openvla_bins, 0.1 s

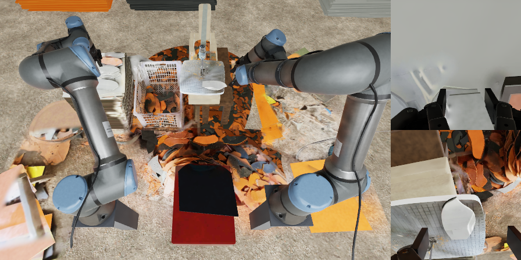R 179 -259 1125, -48 36 80, -17 86 -48, 87. L -583 -371 1336, 1 49 87, 23 -85 48, 48. Camera 936, -2 -49 -87

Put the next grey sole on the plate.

128 128 128 128 128 128 254 130 125 119 128 128 128 21
